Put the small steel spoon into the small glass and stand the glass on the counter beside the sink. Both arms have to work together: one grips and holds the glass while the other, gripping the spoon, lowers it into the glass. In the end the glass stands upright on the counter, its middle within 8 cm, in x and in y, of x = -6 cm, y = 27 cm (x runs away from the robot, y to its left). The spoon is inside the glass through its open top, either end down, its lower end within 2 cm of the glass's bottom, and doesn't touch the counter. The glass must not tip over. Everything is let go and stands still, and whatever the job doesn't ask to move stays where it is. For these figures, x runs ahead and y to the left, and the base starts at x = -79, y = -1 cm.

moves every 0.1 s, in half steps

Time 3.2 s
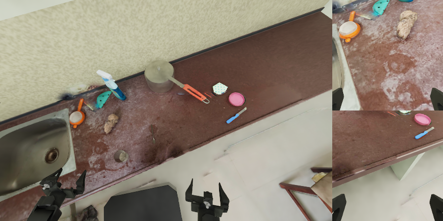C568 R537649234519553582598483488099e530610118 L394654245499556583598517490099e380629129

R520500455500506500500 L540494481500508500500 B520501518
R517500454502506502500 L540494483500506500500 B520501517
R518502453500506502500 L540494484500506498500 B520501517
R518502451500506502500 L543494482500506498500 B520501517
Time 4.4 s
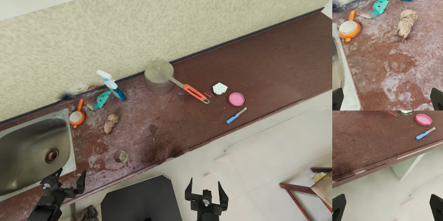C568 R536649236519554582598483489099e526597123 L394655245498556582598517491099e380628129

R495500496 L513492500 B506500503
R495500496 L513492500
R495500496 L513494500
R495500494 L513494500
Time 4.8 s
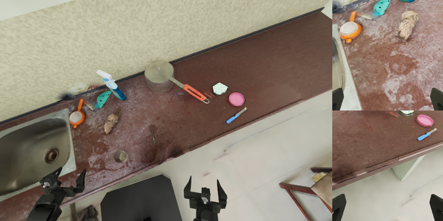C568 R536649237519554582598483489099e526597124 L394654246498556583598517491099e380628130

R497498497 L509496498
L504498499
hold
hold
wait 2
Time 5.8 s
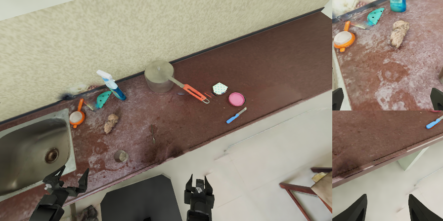C568 R530654240517565574598487488044e524603129 L400652247505551586598515486099e381628130

R446510569484490504487 L520534496499514496500
R450510570485490502500 L514536496499512498500
R449514566483492501500 L516534496501512496500
R449516564482492503500 L517530499501512496500
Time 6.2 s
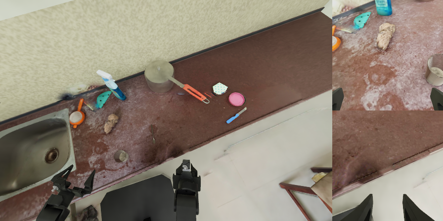C568 R519656251511575565599490494035e524612143 L405656247515547587597512477099e379628130

R452518563483492501500 L515530498501510498500
R456522562482494499500 L515528500501510496500
R454524561481494501500 L517528499501512496500
R454522561481494501500 L513530500501512498500
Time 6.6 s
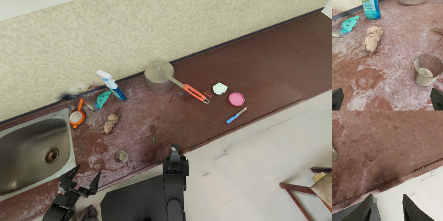C568 R508660262507584554600493499035e522619159 L411658246523544587595510470099e378628130

R459522561482494499500 L513530500501512498500
R459522561484494499500 L515528500501510496500
R459522559482494499500 L515528498499510496500
R460524557480494498500 L516530496499512496500
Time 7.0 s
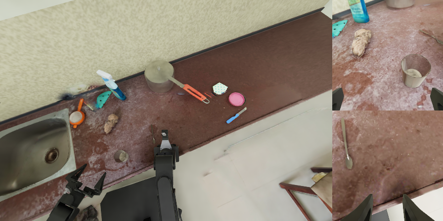C568 R498664272503591542600496503035e517624175 L417661246532540586592507463099e377628132

R459522559480492496500 L513528498501510498500
R460524557480492496500 L511530499501510498500
R458526556480494498500 L515530498501512496500
R459526554480494498500 L513530500499512496500
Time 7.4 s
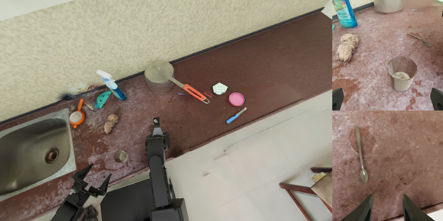C568 R489668283501595530600497507035e512625192 L423663246540535584589505455099e376628134

R457528552478494497500 L510532501499512496500
R455530547476494497500 L510530501501510496500
R456528543480494498500 L506532502499510498500
R468522530484494497500 L502528501498508499500
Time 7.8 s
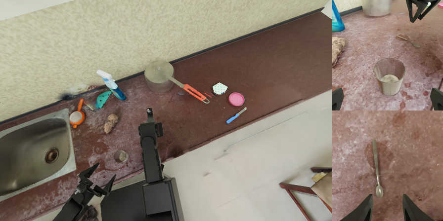C568 R480672292499599517599499511035e506624207 L428665245548531582586503448099e374629138

R477522520484496497500e490484553 L494524507498506499500
R482522518484496497500e493482550 L492522506499506498500
R487516521487494496500 L491522508499504498500
R494512519490498497500 L490524505498504499500
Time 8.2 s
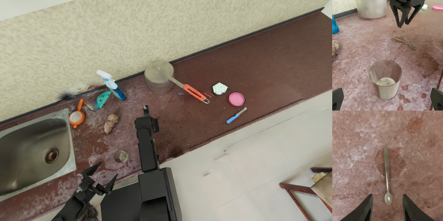C568 R476675295499600509599500514035e503622216 L429667246553529580583502445099e373629140

R496510513490498497500 L491522503
R497510510490498497500 L488520505498502501500
R492508512492496498500 L488518505498504499500
R490508514494496498500 L488518505
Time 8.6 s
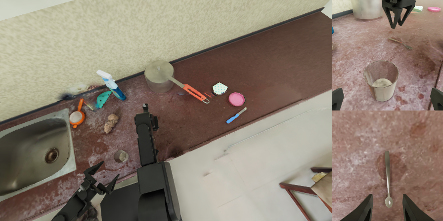C568 R475676297500600504599500515035e502620220 L431668247555527579582501442099e373629142

R488508511492498498500 L486518506498502499500
R492506506494498498500e503486526 L487516502
R494504505e507490517 L482518503
R510502503500498494500 L482514503
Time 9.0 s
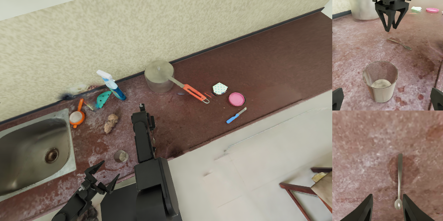C568 R470678297498600501599502517035e500619223 L431668247557526578581500441099e372629143

R519500506 L482514503
R517498507 L482512503
R517498507 L487510502
R515498507 L494506500
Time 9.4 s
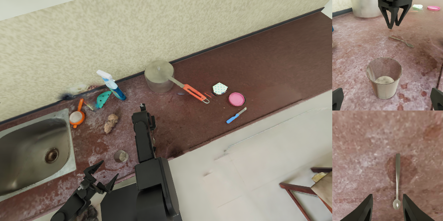C568 R472678298499600501599501516035e501618223 L429669247556528578581500441099e371629144

R511498505 L498504501
R505500504
hold
hold
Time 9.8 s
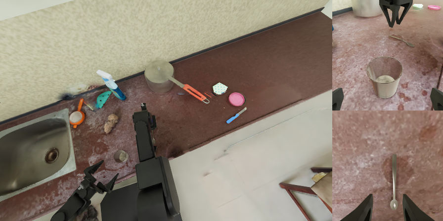C568 R472678298499600501599500516035e501618224 L429670247556528578581500442099e371629145

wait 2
R506514502500498500500 L508510515
R510530503 L519522533
R511534499496498501500 L528534540498502501500
R509532497494498500500 L540534539
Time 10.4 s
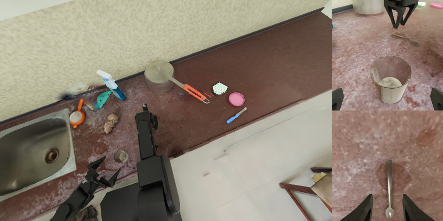C568 R474682299500600501598500518035e501617225 L430674253556528578581500442099e373629151

R506526500 L537538530
R504522501 L529538523
R502520499 L526530518
R501512496 L522516511
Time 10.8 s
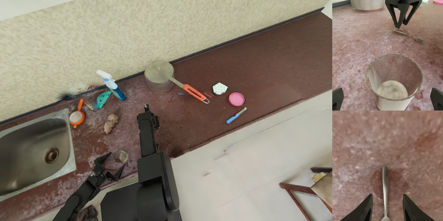C568 R476686300501600500598499518035e501616227 L433680258556529578581499442099e376630159

R497510495 L524510509
R497512497 L524506511
R497512497498498501500e503494509 L525506514
R496510499e503492509 L523502513501504502500e504498528
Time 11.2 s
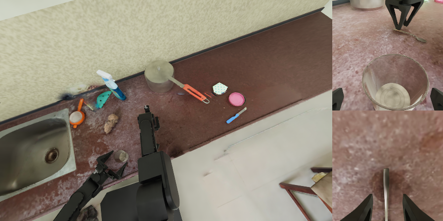C568 R475688299500600500598500519035e501616228 L435682260556529578581500442099e377630163

R500508500 L524504511e502496528
R501510498 L522504511
R499510498 L516506511
R497506497 L519502506
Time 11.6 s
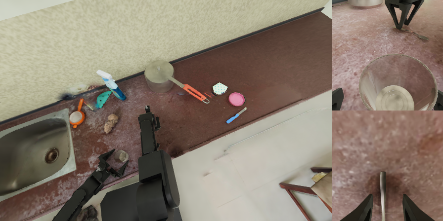C568 R476690300501600500598499519035e501615229 L436684262556530577580501441099e377629167

R494502498 L520496502
R494500498 L516494501
R494500498 L516494501
R494500498 L516494501
R494500498 L516494501
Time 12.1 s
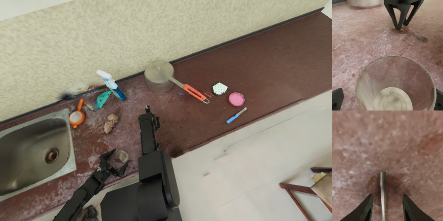C568 R476690300501600500598499519035e501615229 L437684262557530577580501440099e377629167

R496500499 L513494500
R496500499 L506498500
hold
R496500499
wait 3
R494506498
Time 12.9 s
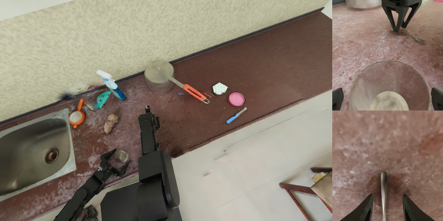C568 R476690300500600500598500519035e501615229 L438684262557530577580500440099e378629167

R490510499
R492508500
R490508499
R489510501
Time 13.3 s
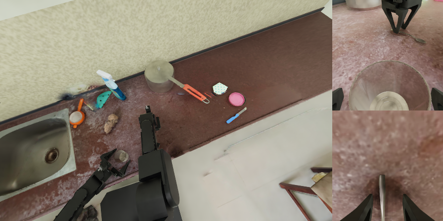C568 R476691300501600500598499518035e501615230 L438683262557529577580500440099e378629167

R488512498
R490512497
R490512497
R500500500
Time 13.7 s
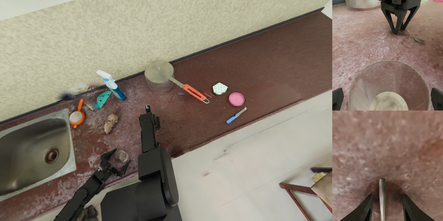C568 R476692301500600500598500519035e500614231 L438683262557529577580500440099e378629167

R500500500
hold
hold
R500500500500500500465 L500500500500500500460
R500500500500500500465 L500500500500500500460
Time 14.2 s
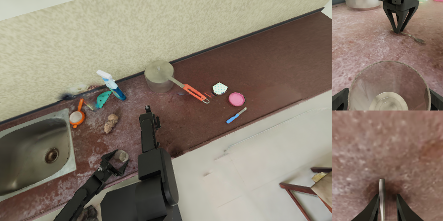C568 R476692301500600500598500519013e500614231 L438683262557529577580500440074e378629167

R500500500500500500480 L500500500500500500464
R500500500500500500495 L500500500500500500484
R500500500500500500495 L500500500500500500489
R500500500500500500495 L500500500500500500489
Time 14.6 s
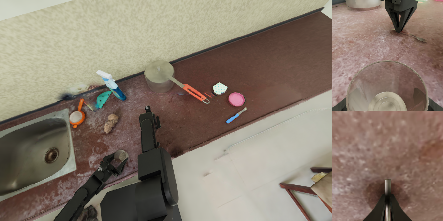C568 R476692301500600500598500519006e500614230 L438683262557529577580500440060e378629167

L500500500500500500489
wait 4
R489480497506494502495 L492482506
R478460491510488503495 L486464512500502500490
R466442488520482508495 L475454522502504499490
R460436486526480512495 L464452529507502498490
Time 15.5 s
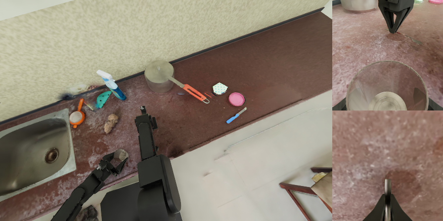C568 R470685298496600506596502527006e502618224 L439680263560531574578499437060e377629167

R472444489522484511495 L459468525
R476442491524486511495 L462468528
R471438487527486514495 L469470526504500499490
R475450484522488511495 L472474523
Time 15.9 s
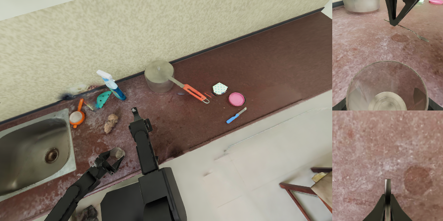C568 R463675295486597520593505537006e506621215 L435677265561531573577499437060e374628168

R472454481519490512495 L468478524506500502490
R463444483525488516495 L470480522e470492516
R470454483521490513495 L473482521504500499490
R467456478519490514495 L477488514504504501490
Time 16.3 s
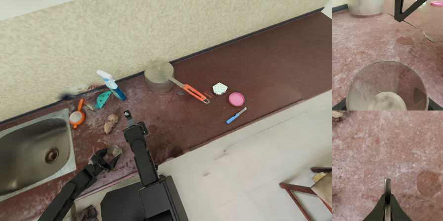C568 R456667292476592532589508545006e508623208 L432675268561530573577500436060e370627170

R457448477521486519495 L480494511
R463456478518488516495 L481498509
R463460476518490516495 L478502510501502502490
R451454475521488519495 L478502510
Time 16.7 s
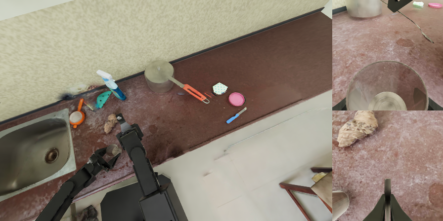C568 R449658289463583542584510553006e510624203 L431675269563529572576500435060e369627172

R462462474516490515495 L476502510
R454462474515490519495 L479500508499500502490
R442456472518488524495 L481502507500502500490
R454468474513490519495 L481500509
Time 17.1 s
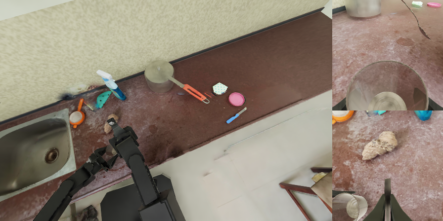C568 R441651286451572548579514560006e510625198 L430675270564529571575500433060e368626173

R452470473513488519495 L479500508
R445464473516486524495 L482500505499502502490
R456474472511490518495 L484500506
R462480474509492517495 L481496509
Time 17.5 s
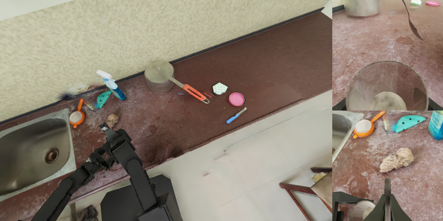C568 R434646283438560551572517567006e510626195 L429676270565529570574500432060e368626174

R461480478511490520495 L483496507
R461482478509490517495 L488496505
R472490481505492512495 L494496505
R477496480503492511495 L496494505
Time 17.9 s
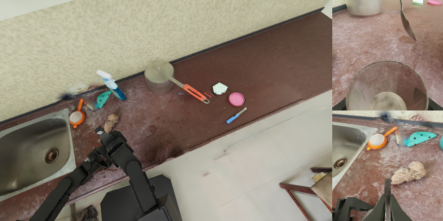C568 R428641281429549551566519573006e510626194 L428676270564530571574500433060e367625174

R478496483504492514495 L497496503500502500490
R480500484504492514495
R486506485503494511495 L497496503
R488506484502494509495
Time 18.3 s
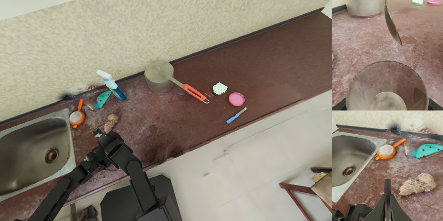C568 R424639279423539550560521577006e510626194 L427675271565530570574500432060e366625175

R491508483505490518495
R493512481508484528495 L500496500501502498490
R506526487501490511495 L500496500
R515528498495498496495 L499498504
